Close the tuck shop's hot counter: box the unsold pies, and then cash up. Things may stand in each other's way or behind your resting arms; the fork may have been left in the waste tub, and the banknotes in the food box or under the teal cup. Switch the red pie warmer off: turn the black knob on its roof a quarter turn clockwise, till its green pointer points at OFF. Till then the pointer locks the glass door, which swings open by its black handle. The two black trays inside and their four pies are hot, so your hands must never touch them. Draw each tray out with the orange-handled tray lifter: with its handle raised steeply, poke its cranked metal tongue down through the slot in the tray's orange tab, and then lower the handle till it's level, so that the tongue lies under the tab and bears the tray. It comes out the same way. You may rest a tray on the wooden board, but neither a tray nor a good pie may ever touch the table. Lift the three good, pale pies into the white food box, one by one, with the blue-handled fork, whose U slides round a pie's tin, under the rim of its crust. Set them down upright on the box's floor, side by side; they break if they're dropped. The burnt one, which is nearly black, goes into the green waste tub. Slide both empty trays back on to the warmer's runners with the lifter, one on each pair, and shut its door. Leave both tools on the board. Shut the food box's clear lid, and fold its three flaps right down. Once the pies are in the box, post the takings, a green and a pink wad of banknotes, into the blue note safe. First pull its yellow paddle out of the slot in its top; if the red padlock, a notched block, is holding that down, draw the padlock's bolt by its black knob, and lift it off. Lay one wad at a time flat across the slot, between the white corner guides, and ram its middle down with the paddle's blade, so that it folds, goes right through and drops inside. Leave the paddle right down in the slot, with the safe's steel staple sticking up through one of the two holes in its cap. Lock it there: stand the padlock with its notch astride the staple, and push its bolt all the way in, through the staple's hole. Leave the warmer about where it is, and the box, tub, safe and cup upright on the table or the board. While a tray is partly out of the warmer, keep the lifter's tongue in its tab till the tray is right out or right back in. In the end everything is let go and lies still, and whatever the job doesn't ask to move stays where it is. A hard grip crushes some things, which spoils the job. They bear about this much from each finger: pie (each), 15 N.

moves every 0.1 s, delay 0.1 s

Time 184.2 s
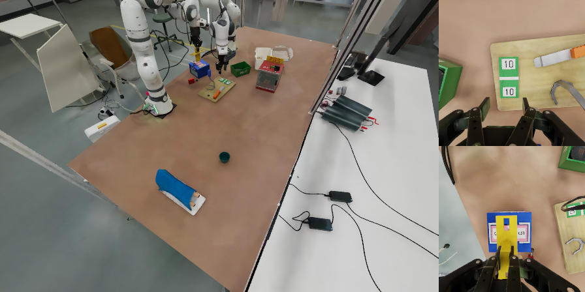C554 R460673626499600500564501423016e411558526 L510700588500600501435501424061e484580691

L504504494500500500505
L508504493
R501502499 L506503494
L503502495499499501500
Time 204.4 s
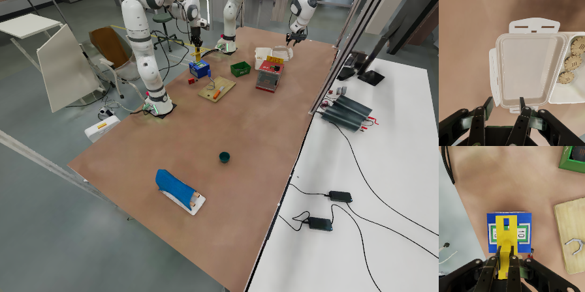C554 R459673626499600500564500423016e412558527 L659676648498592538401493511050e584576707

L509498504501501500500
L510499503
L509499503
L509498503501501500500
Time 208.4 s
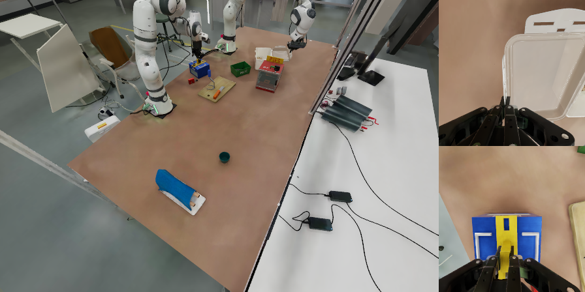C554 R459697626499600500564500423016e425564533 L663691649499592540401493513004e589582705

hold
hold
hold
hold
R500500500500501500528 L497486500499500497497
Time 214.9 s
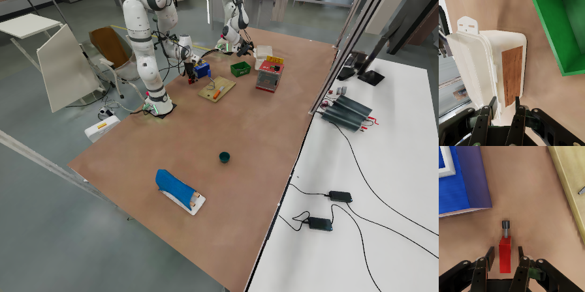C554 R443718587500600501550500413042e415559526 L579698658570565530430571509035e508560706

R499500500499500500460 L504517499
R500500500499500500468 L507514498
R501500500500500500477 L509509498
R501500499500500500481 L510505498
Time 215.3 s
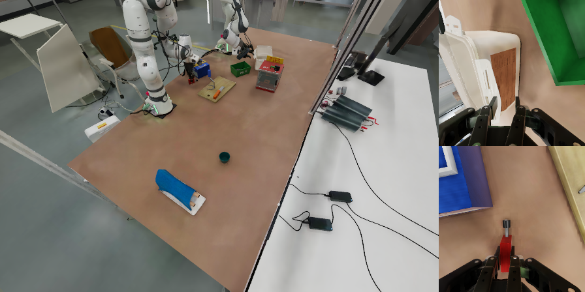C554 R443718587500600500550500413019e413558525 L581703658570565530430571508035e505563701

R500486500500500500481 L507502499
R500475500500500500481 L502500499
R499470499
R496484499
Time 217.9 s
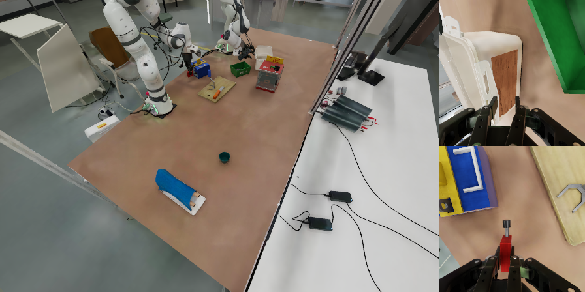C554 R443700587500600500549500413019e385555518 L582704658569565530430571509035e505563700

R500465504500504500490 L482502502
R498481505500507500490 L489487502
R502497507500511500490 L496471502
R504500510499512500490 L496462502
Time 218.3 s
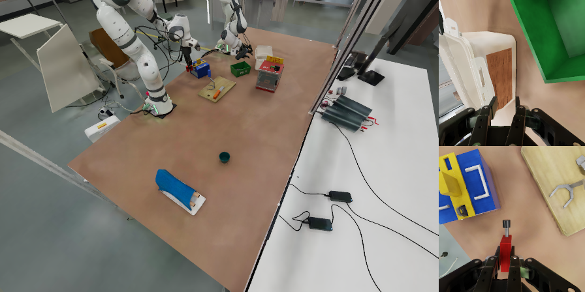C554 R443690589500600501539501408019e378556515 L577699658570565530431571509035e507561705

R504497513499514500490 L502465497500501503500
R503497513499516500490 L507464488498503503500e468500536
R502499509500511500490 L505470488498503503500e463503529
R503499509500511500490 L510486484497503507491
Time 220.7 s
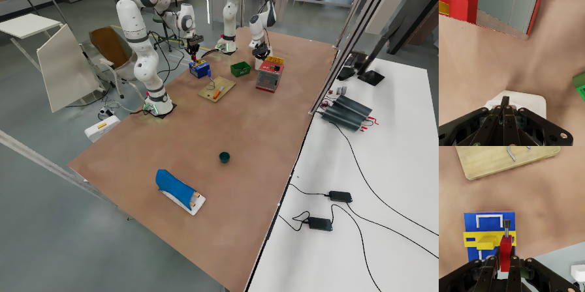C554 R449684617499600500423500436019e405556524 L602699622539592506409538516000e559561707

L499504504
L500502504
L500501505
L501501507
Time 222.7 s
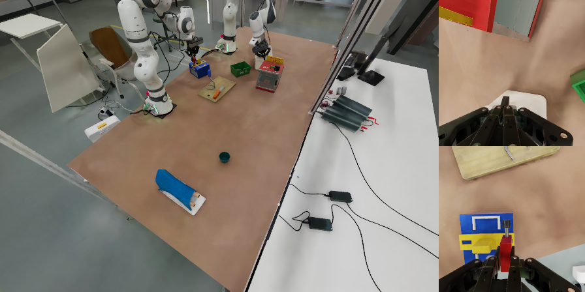C554 R449688616500600500422500437019e408557524 L602689623537593506408536516000e549558710

R500512501 L501479520496501508500
R499513501 L499493528495501511500
R500510500 L504502536494502513500
R500506500 L504501533494502513500
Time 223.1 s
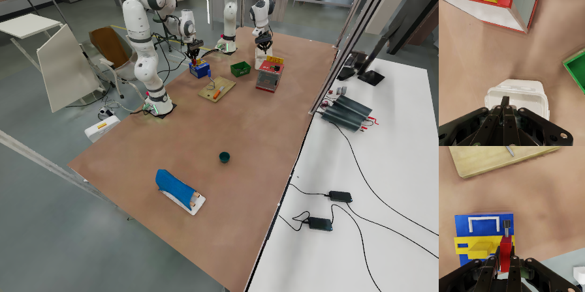C554 R449693616499600500422500437019e414558525 L604684634525597500404525516000e532554715

R500502500 L501500530494502514500
R500502500 L502499532494502513500
R500503500 L502500533494502513500
R500503500 L502500532494502513500
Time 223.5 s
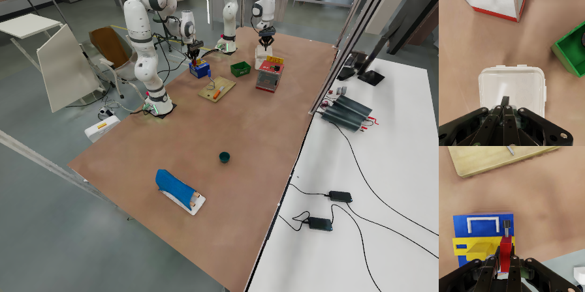C554 R449693616500600500422500437019e415559525 L606684648506600492402507516000e528554720

R500503500 L502500532494502513500
R500502501 L503500532495502512500
L503500533495502512500
L503499532495502513500
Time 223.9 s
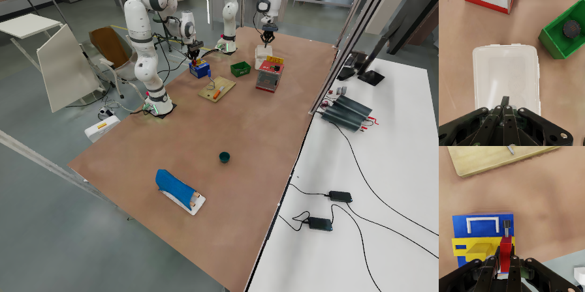C554 R449694616500600500422500437019e415559525 L607684662488598485402491518000e529553723

L505499533494502513500
L505500532494502513500
L505501532495502513500
L505500532495502513500
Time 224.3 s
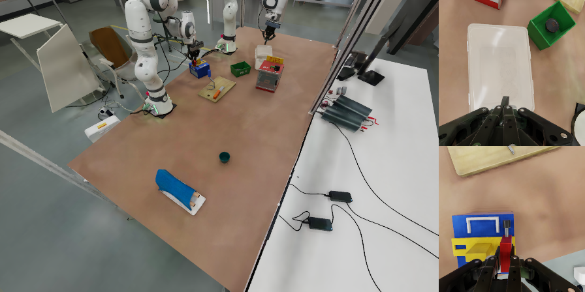C554 R449694617499600500422500437019e416559525 L609684676470593478406474522000e536553725

L506504532495502512500
L505509533496502511500
L504521523498502507500
L503526513500501503500
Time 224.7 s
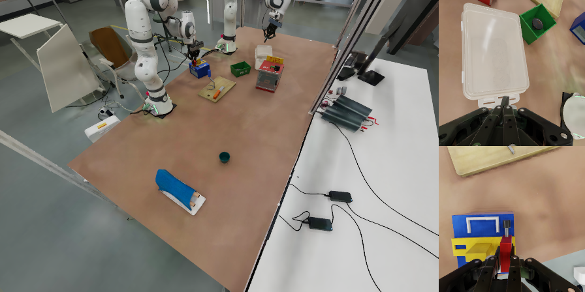C554 R449694617499600500422500437019e416559525 L611688688456586473411462525000e546554726

L501520504
L500516503
L501515502
L501516501
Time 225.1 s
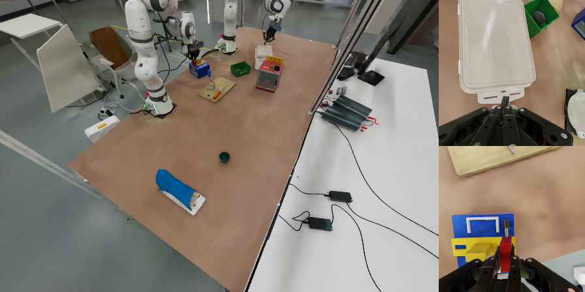C554 R449694617499600500422500437019e416559525 L611695689456586474411462525000e552556725

L501513497
L501508494
L500508493
L500508495
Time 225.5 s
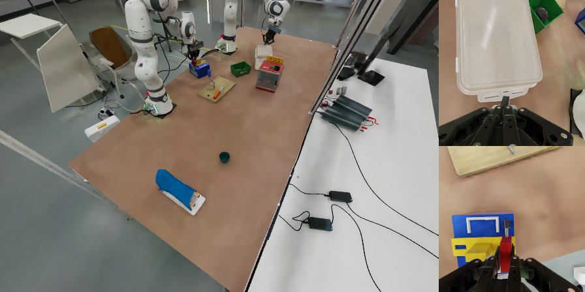C554 R449694617499600500422500437019e416559525 L611699688456586474411462525000e555557725

L500504495
L500502493
L500502492
L500503492
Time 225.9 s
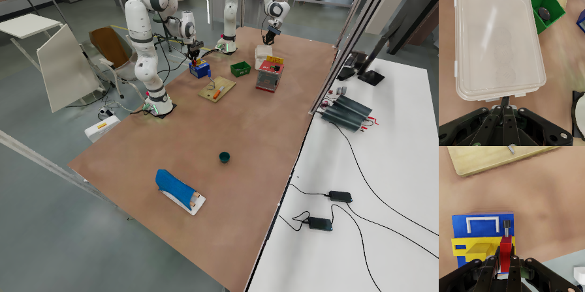C554 R449694617499600500422500437019e416559525 L611700686456586474411462525000e557557724

L500502494
L500502495
L501501497
L501501498
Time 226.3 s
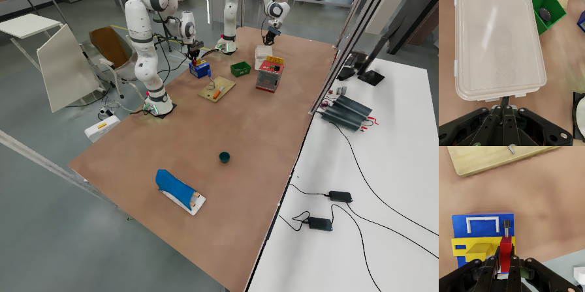C554 R449694617499600500422500437019e416559525 L610700685456586474411462525000e557557724

L501501498
L501501498
L500501498
hold
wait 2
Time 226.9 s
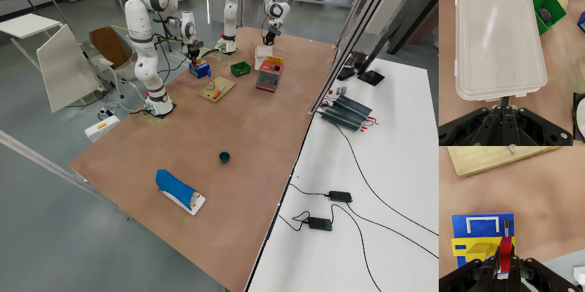C554 R449694617499600500422500437019e416559525 L611701684456586474411462525000e557557724

hold
R500500500500500500514 L501490510
R500500500500500500511 L502480519
R500500500500500500511 L501467518500500500514
L499462508500501500510
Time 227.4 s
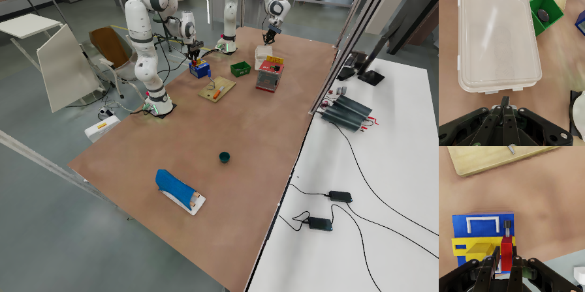C554 R449694617499600500422500437030e416559525 L612694689456586473411462525004e552556725

L499463500501501500506
R508500490 L500468502501500500524
R515500481 L499472504500500500525
R520499476 L498478503500500500540
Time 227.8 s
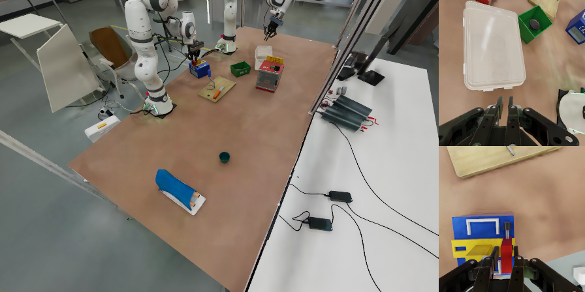C554 R452694613499600500422499437030e415558525 L611680689456586473411462525022e543554726

R516498479500499499500 L499480502501501500539
R513499483500499499483 L500481502501501501540
R512500485501500500483 L500481502501500501540
R511503487501500500474 L499488503500500500539
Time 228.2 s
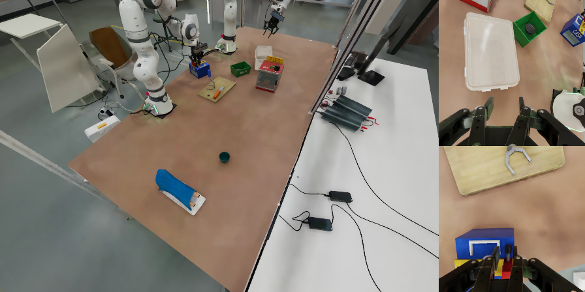C554 R458694606500600500423500437017e410557523 L612673688455586474411462525057e539553727

R511504486500500500483 L498495504500500500531
R506509492500500499490 L498501503500500500522
R503514497 L500500502500500500513
R498511503
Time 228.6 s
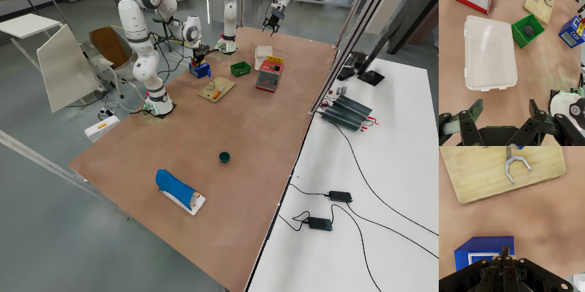C554 R461697602500600500423500437000e411557523 L611672689456586473411462525088e538553727

R496505505
R495497507
R493498507
R497499503
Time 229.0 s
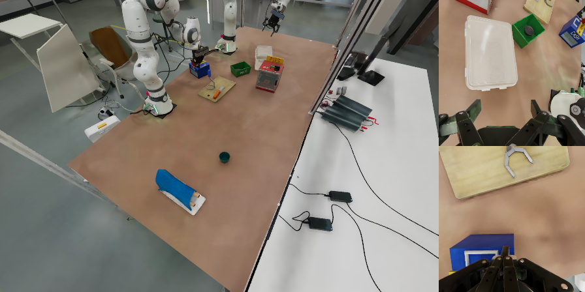C554 R459698605500600500423500437000e415558523 L611672689456586473411462525088e538553727

R498500504
R496500505
R495500506
R495500505
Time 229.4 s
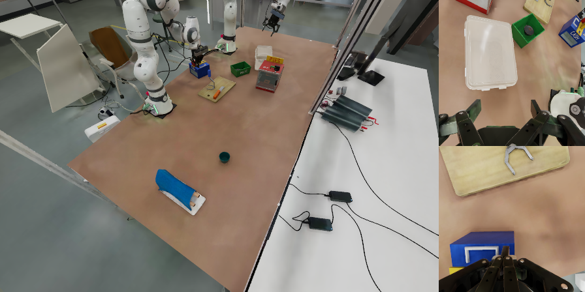C554 R458698606500600500423500437000e415558523 L611672689456586473411462525088e538553727

R495500505
R496500505
R498500503
hold
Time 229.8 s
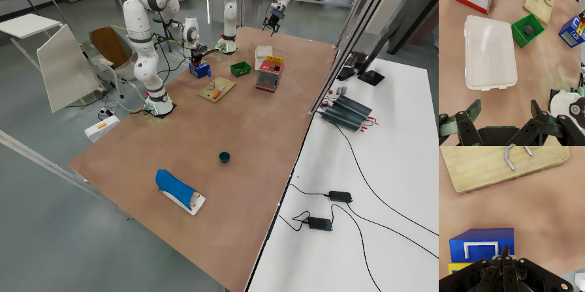C554 R456698607500600500423500437000e416558524 L611672689456586473411462525088e538553727

hold
hold
hold
hold
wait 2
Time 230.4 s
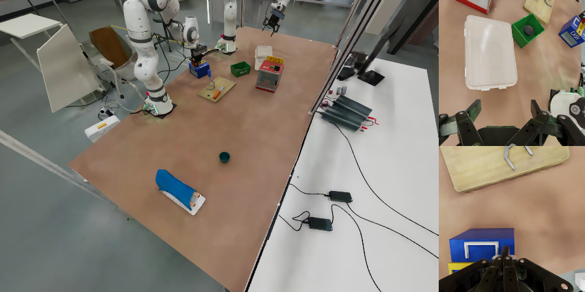C554 R456698608500600500423500437000e414558524 L611672689456586473411462525088e538553727

hold
R505491494
R511482487
R506469491499499500516
R495464500499499500516
R487469510499500501536
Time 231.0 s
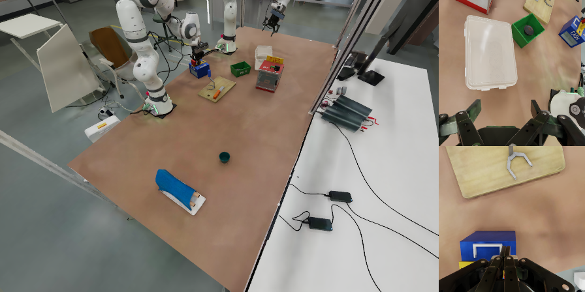C554 R458690606500600501423501436007e406556523 L611672689456586473411462525088e538553727

R490479508499500500528
R490487509499500501540
R490486509500500500535
R489482509499500500540
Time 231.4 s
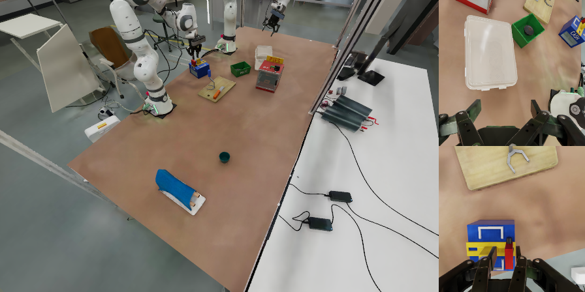C554 R453680612499600501423500436046e396556524 L611672689456586473411462525088e538553727

R489482509499500499540
R494490504499500500532
R500498499500501500523
R502502495499501500514
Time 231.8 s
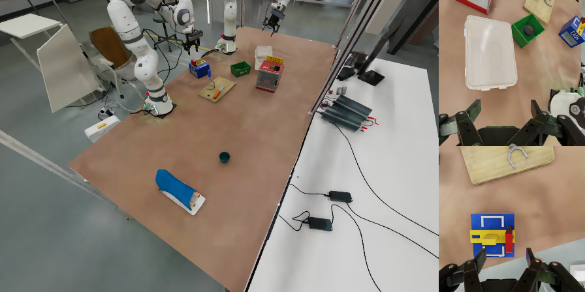C554 R450676615500600501423500436081e392556524 L611672689456586473411462525088e538553727

R501501497500500500505
R501500498
R501500498
R501500498
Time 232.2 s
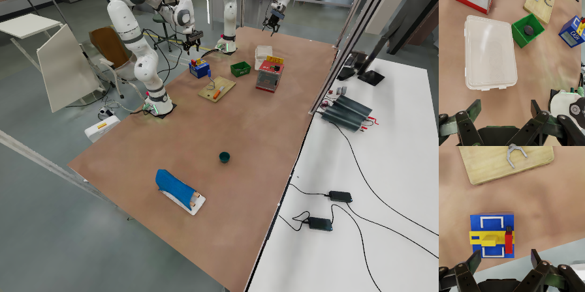C554 R450676615500600501423500436087e392556524 L611672689456586473411462525088e538553727

hold
hold
hold
hold
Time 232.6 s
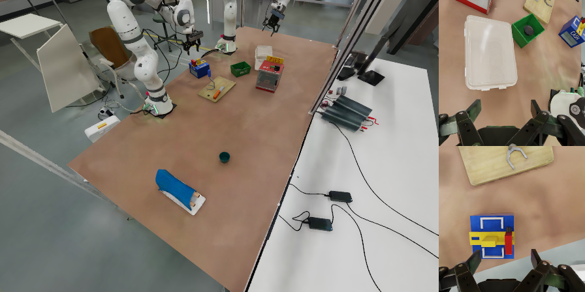C554 R451676615500600501423500436087e392556524 L611672689456586473411462525088e538553727

hold
hold
hold
hold
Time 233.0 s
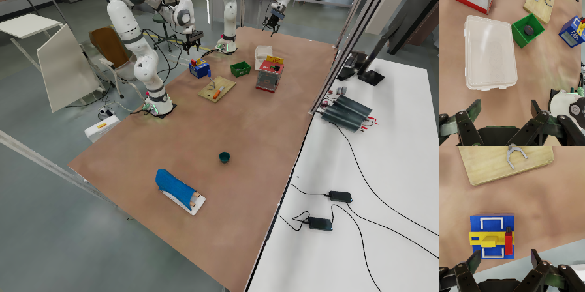C554 R451676615500600501423500436087e392556524 L611672689456586473411462525088e538553727

hold
hold
hold
hold
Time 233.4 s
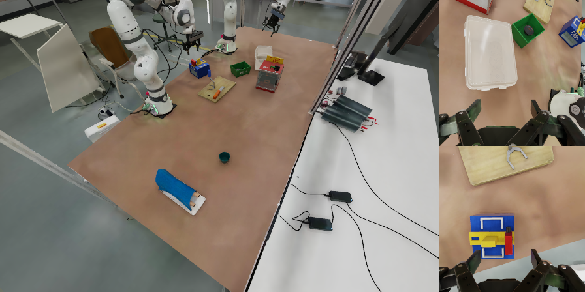C554 R450676615500600501423500436087e392556524 L611672689456586473411462525088e538553727

hold
hold
hold
hold
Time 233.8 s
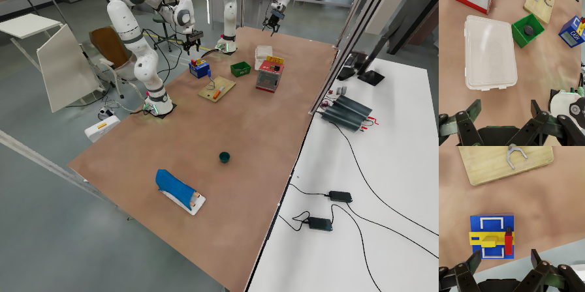C554 R450676615500600501423500436087e392556524 L611672689456586473411462525088e538553727

done
